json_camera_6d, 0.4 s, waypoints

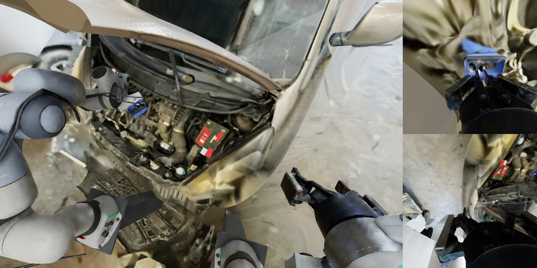R 239 92 388, 23 -28 93, -95 -27 15, 88. L -394 -186 1110, 11 22 97, -82 57 -4, 18. Camera 1631, -13 -21 -97
{"right": {"position": [0.239, 0.092, 0.388], "rotation": [-0.207, 0.923, 0.326, -0.952, -0.267, 0.150], "gripper": 0.088}, "left": {"position": [-0.394, -0.186, 1.110], "rotation": [0.564, 0.787, -0.248, -0.818, 0.574, -0.037], "gripper": 0.018}}

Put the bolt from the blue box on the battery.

{"right": {"position": [0.239, 0.092, 0.388], "rotation": [-0.207, 0.923, 0.326, -0.952, -0.267, 0.150], "gripper": 0.088}, "left": {"position": [-0.391, -0.185, 1.120], "rotation": [0.563, 0.790, -0.245, -0.817, 0.577, -0.016], "gripper": 0.018}}
